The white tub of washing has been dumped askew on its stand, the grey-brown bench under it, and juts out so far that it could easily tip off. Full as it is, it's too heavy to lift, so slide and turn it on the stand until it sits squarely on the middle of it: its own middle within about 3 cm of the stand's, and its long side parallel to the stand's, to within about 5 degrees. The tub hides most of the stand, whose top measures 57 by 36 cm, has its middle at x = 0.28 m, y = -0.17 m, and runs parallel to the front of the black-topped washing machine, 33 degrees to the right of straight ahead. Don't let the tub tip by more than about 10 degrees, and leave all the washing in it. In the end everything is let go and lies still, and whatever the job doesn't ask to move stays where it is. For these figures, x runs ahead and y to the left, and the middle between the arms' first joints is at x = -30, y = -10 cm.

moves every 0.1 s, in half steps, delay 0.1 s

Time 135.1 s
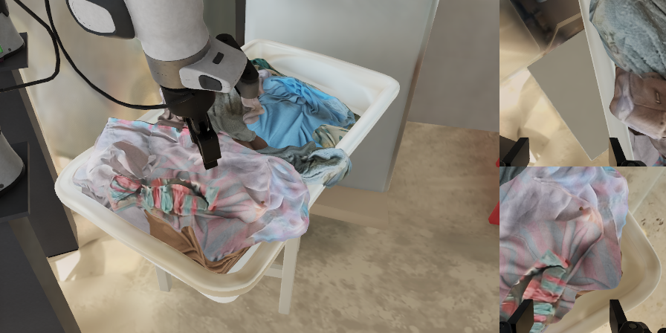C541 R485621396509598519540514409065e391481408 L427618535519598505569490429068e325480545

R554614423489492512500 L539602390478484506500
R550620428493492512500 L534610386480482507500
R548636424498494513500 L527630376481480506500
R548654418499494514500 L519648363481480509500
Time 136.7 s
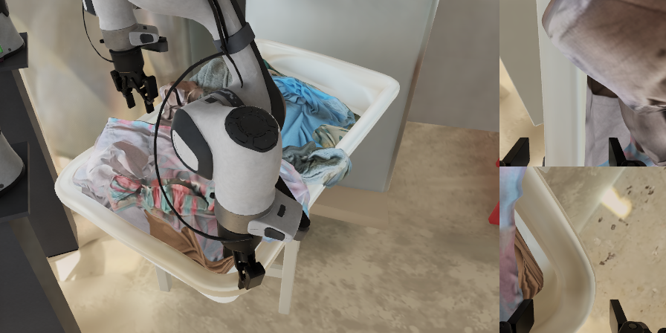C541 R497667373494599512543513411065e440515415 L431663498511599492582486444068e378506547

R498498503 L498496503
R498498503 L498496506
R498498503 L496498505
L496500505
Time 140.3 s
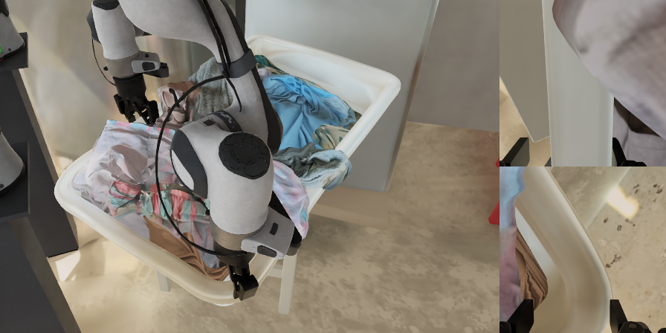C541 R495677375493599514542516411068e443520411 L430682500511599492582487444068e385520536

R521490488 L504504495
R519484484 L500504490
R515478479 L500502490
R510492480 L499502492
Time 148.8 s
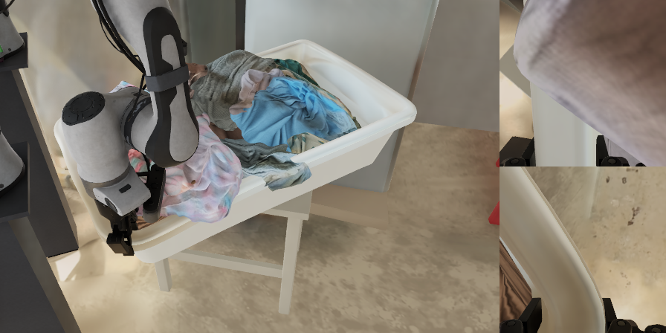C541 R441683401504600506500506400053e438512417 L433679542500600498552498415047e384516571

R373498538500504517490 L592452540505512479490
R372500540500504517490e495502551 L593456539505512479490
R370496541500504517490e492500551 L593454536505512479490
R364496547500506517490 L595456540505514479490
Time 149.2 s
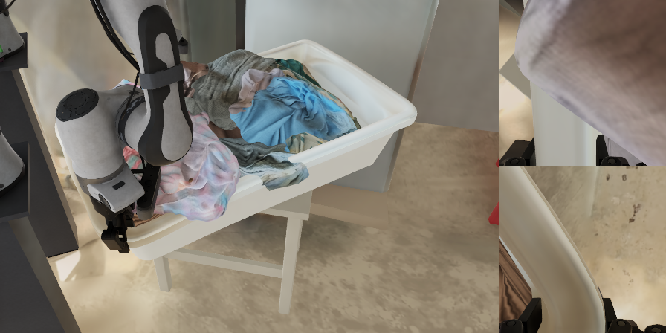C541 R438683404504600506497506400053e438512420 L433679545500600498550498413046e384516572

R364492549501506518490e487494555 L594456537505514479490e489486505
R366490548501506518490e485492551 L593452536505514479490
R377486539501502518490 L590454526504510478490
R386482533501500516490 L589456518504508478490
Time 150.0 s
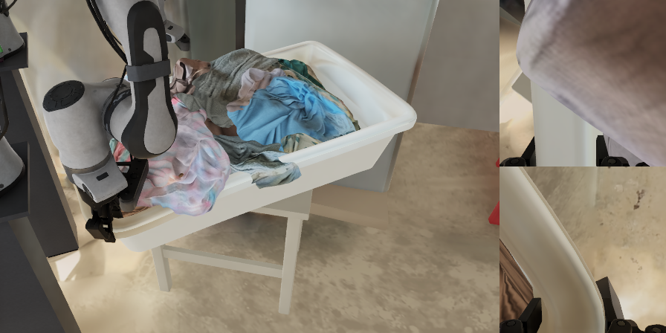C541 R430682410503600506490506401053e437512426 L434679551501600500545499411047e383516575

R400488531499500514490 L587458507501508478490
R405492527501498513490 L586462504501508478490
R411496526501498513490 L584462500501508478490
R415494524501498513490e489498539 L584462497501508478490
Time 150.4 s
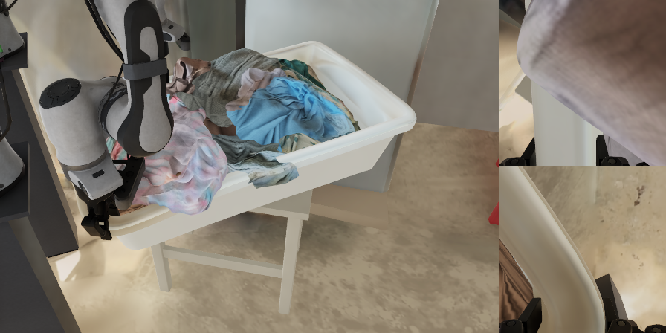C541 R428682411502600506489506401053e436512427 L435679553501600500543500410047e383516575

R415494524501498513490e489498539 L584462497501508478490
R415494524501498513490 L584460497501508478490
R418490524502496514490 L584456494501506478490
R419490522502496514490 L584454494500506480490
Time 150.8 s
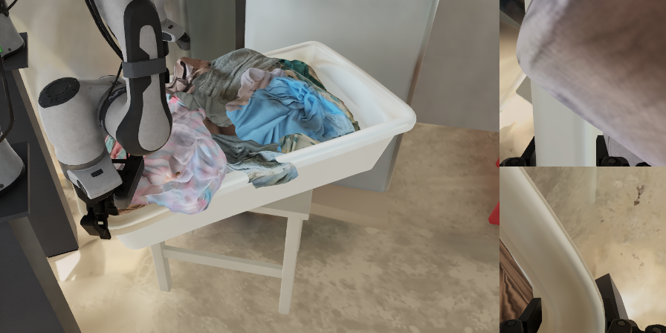C541 R428682412503600506488506401053e436512429 L435679553502600500543500410047e383516575

R500500500500500500490 L500500500500500500490
hold
hold
hold
hold
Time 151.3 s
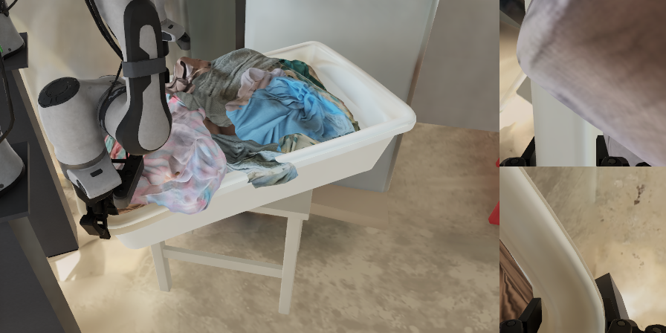C541 R427682412502600506488506401053e436512429 L435679553502600500543500410047e383516576

Re500500500
Re501500496
hold
hold
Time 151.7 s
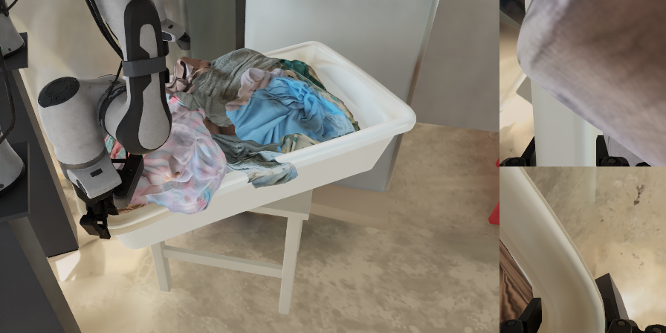C541 R427682412503600506488506401053e436512430 L435679553501600500543500410047e383516576

R500500500500500500520 L500498500500500500521
R500498500500500500520 L500498500500500500521
R500490500502500501520 L499490502500500500521
R498484499503500500514 L502482501500500497514
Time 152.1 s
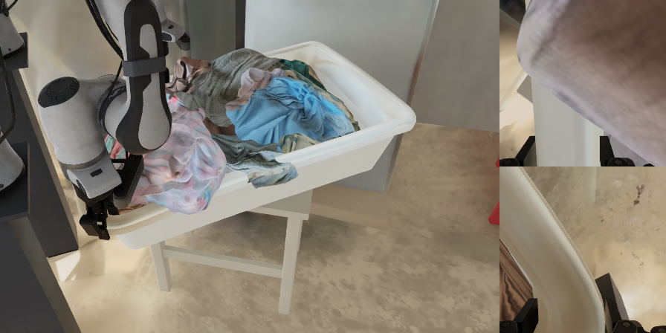C541 R427682412502600505488506401063e436511429 L434679553501600501543500409058e383516576

R501456498507500500500 L501454506
R502430497510500500500 L498428509
R523384489522500501500e402382373 L493380502502504497500
R541348481532500501500 L485340497504504498500
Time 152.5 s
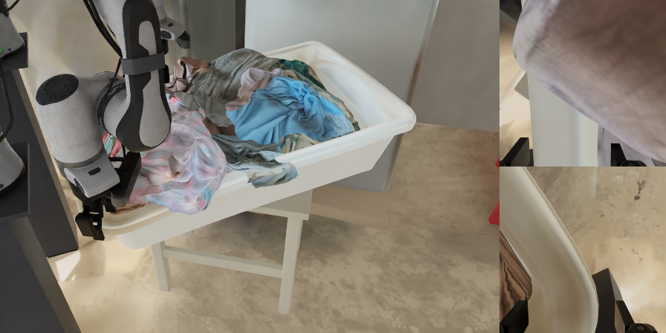C541 R426679411499600508490507401073e433508425 L435676552501600499542499409068e380514577

R579338476536498502500e299342382 L471330469507508500500
R610332469537496500500e282354415 L456336448510512500500
R639346483532490501500e311382450 L448370412513516499500
R662358510529486501500e346410474 L446402384513518499500
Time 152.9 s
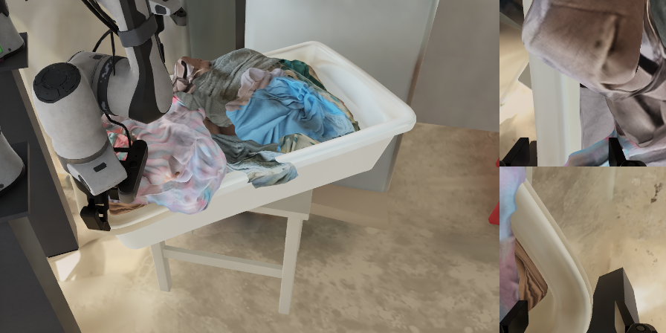C541 R434666407499598519491519402073e422495411 L433656545500600500539499408068e369501576

R683374538525482503500e392440488 L455430355511518498500
R700390552519480504500e438466497 L466448336511516498500e475468399
R707412566513480502500e484490505 L475462331510514497500e493484405
R707438573507482500500 L485472331508514496500
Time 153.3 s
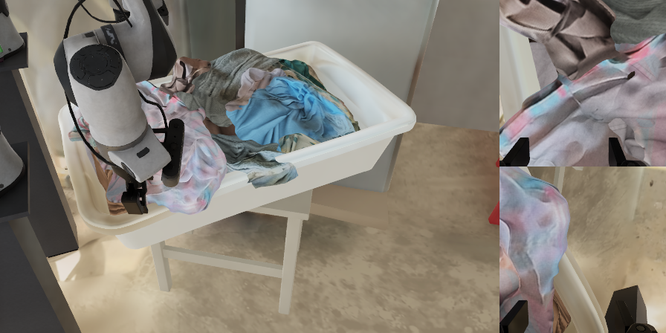C541 R455653410500596528500528404073e410488409 L426647523499600504527504404068e363494564

R690468582504486498500 L499476333506512495500
R667496590502488497500 L506480336506510495500
R653516595501488496500 L510488334505510496500
R654524598498488493500 L514496329502510497500
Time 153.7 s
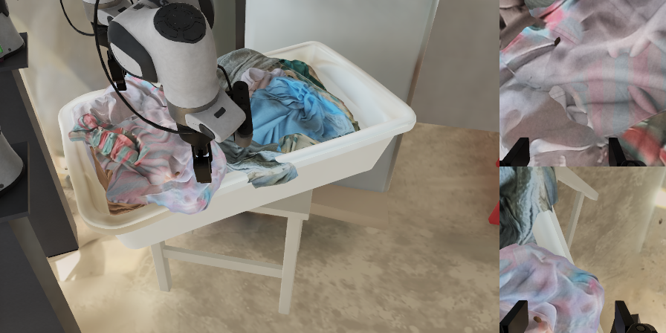C541 R484644421503596528509528404073e412489411 L421643498501600509518508402068e365494552

R659526602497488490500 L516502326501510498500
R663526602497488488500 L521508327501512498500
R666528602496488485500 L523512326501512498500e554568413
R666530602495490484500 L527516324502512497500e550576405
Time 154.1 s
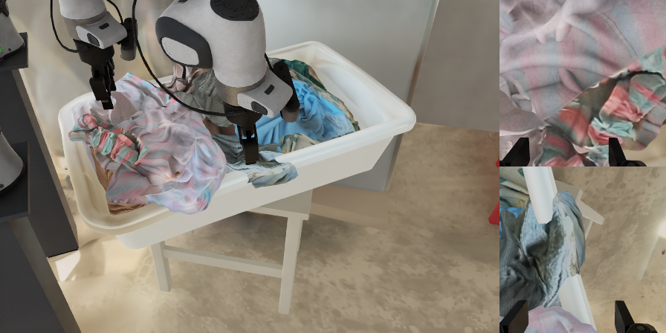C541 R505643434507596527518525405073e421495416 L420641474502599511509510401068e370499543

R666536602493490482500 L532524325501510496500
R665540604493488482500 L533530326501510496500
R665546604493488480500 L538538330501510496500
R667550603493488480500 L540546334502510497500
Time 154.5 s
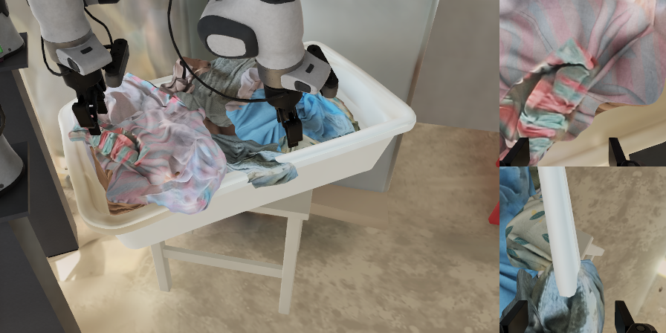C541 R527644449516596524527520406073e431504422 L420642450503599511501511401068e375508530

R667554603494488478500 L542554338502510497500
R670556603492486477500 L543558340502510497500
R670566603493486475500 L545574352502510497500e498644377
R670574603492486474500 L546586360502510497500e487656376
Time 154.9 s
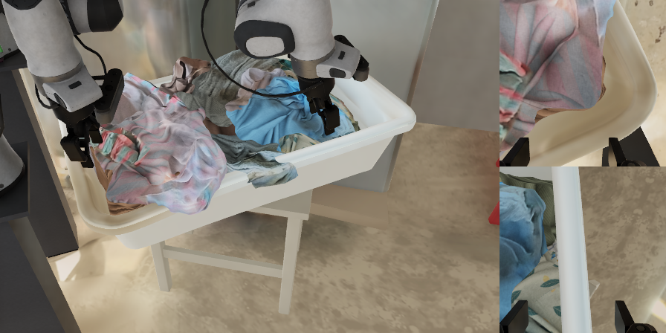C541 R549647463525594523535513407073e440518430 L421647428504599512496512401068e378523517

R657596593493486475500 L543620390501508496500
R647614583494488478500 L534648416500506497500
R606598558496492485500 L529622447
R571574535497496490500 L528582466
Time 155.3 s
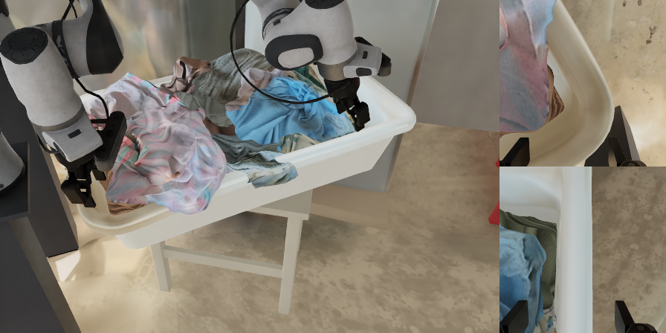C541 R568655475534591522543505410073e447538437 L424662415505599513492514401068e377540504

R540546520 L529536474
R525522513 L531504475498502493500
R515512511 L527490477498504493500
R506514509 L519490481500504493500
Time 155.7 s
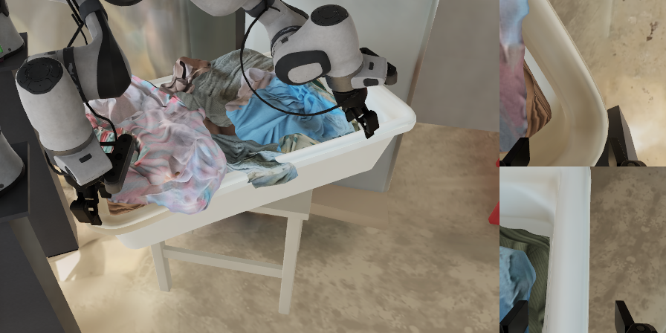C541 R575661478538590521545503411073e449550438 L425670413503599513492513401068e377550501

R501514508 L511498488501504496500
R501512506 L505504494
R500506503 L501508498
L500508503
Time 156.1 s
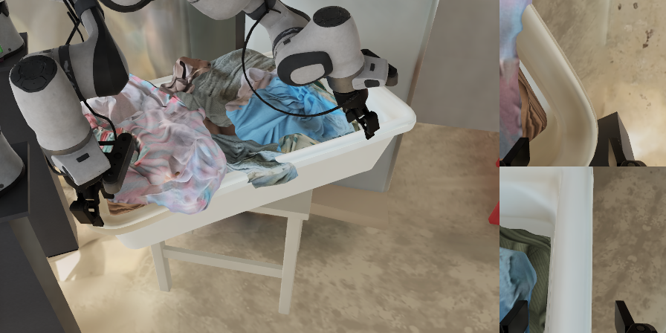C541 R575663479537590521544503410073e449553439 L427669411507599513491513401068e376550499

L499506504
hold
hold
L497496500
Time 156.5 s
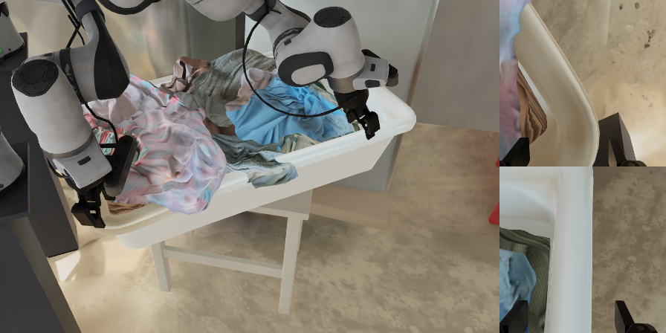C541 R576663479537590521544503410073e449554439 L428670411507599513491514401068e376551499

L497496500
L497496500
L497496500
L497496500
L497496500
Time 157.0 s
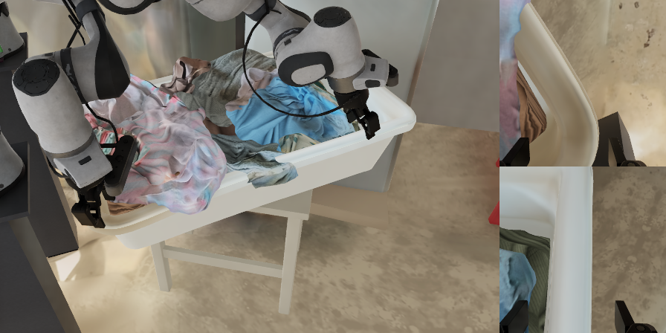C541 R576663479537590521544503410073e449554439 L427670411506599513491514401068e376551499

L497496500
L497496500
hold
hold
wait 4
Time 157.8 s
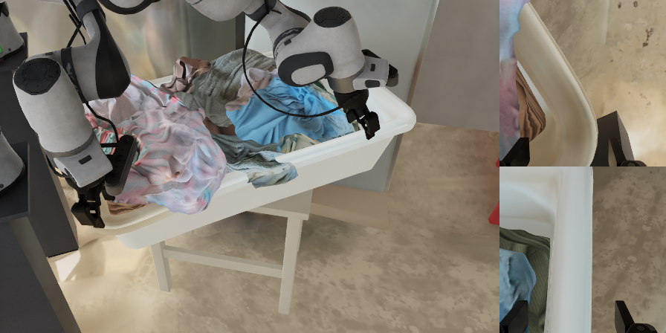C541 R575663479537590521544503410073e449554439 L427670411506599513491513401068e376551499

hold
hold
hold
hold
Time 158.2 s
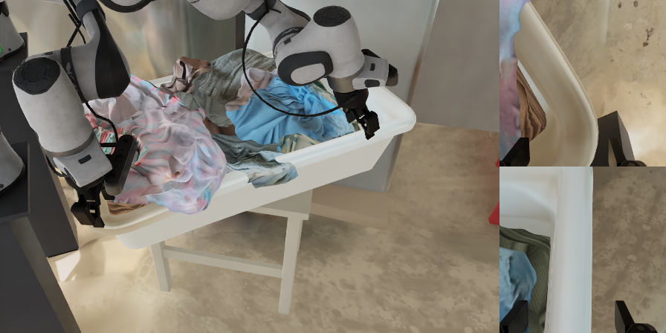C541 R575663479537591521544503410073e449553439 L427670411506599513491513401068e376551499

hold
hold
hold
hold
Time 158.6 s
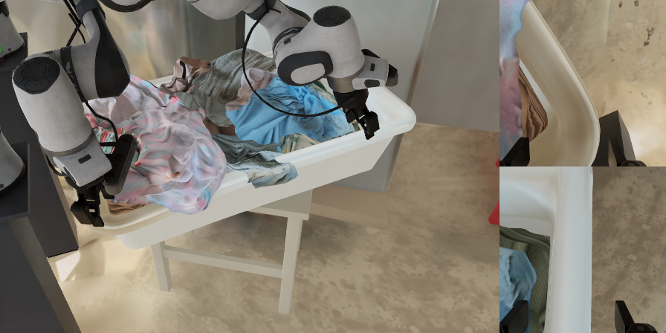C541 R575663478537591521544503410073e449553439 L427669411505599513491514401068e376551499

R499514504 L500514497
R496528505 L497528498
R495544506 L497544498498498499500
R497556508 L498558496
R501564508 L502570494
R508568509 L506576492
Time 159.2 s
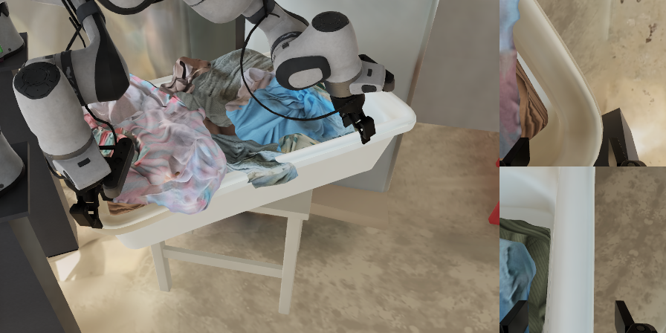C541 R573667478535592521544503410073e450555439 L425673412504599514490514401068e376552499

R517564510502498494500 L509576487498498496500
R525562511503498492500 L515574483498498493500
R526546512504498491500 L518556479498498493500
R527530510504500491500 L519540477496498492500
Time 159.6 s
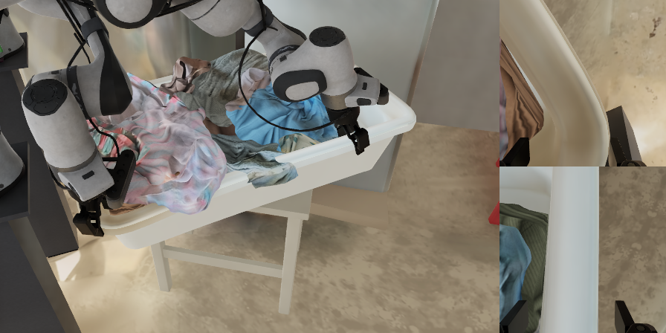C541 R571675478533592520544504410073e450560439 L424681414503599514491514401068e376557499

R527516510502500491500 L521526478496498492500
R526508509502498491500 L521518481499500492500
R523508509502498491500 L520516483499500492500
R520508510503498492500 L517516483499500492500
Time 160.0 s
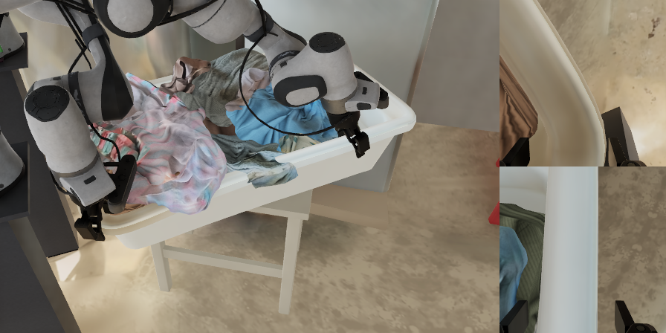C541 R572677478534592521544504410073e450563439 L424683413503599513491514401068e376559498

R518508509502498494500 L516516485498500493500
R517504507502498494500 L518508486498498493500
R516500509502498494500 L515502486
R513496509 L511498488
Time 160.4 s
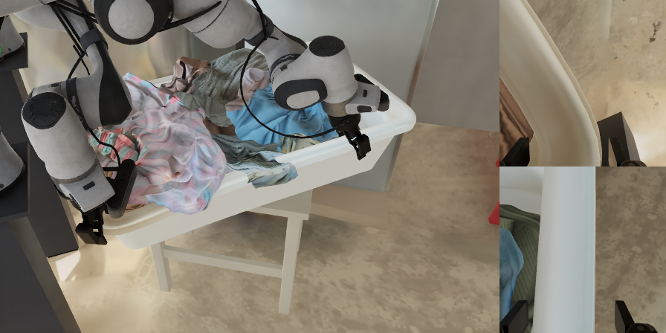C541 R573679478535591521544504410073e450566439 L425686412506599514490515402068e375562497

R508494509 L507494490
R506494505 L504494491
R503494502 L503494492
R502494501 L499496494
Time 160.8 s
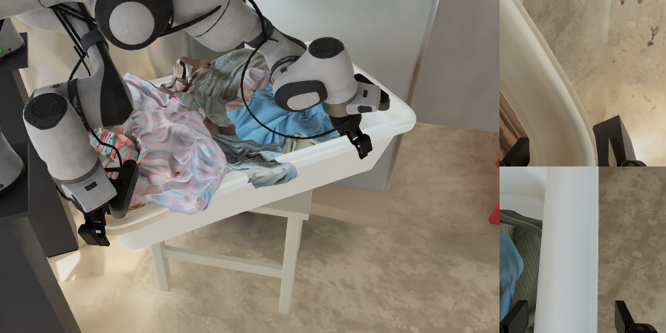C541 R574679479536591522545503411073e449568439 L427686412507599513491514401068e374563497

R500496500 L498496496
L497498498
R498498496 L497498498
R498500496 L497498498
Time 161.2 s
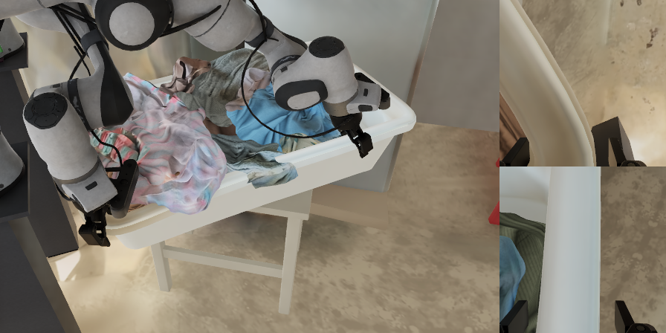C541 R574678480537590522545504411073e449568439 L427685411507599513492513401068e374563497

R498500496 L497498498
R498500496 L497498498
R497500498 L497498498
R497500498 L497498498
R497500498 L497498498
L497498498
L497498498
R498498496499500502460 L499498502500500503460
R501494496499500502460 L502496504500500503460
R502490494499500502460 L504494505499500502460
R505490494499500502460 L502498501496502502460
